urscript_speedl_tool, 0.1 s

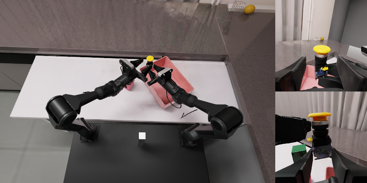R 91 669 490, -62 0 79, 79 2 62, 36. L 55 619 479, 74 -4 67, 67 -13 -74, 60. Camera 933, 2 89 45, 100 -2 0

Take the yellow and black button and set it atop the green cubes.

speedl(in_tool([0.000, -0.022, -0.001, 0.09, 0.01, 0.00]), a=5) # right
rq_move(255) # right
speedl(in_tool([0.000, 0.000, 0.042, 0.00, 0.00, 0.00]), a=5) # left
rq_move(103) # left
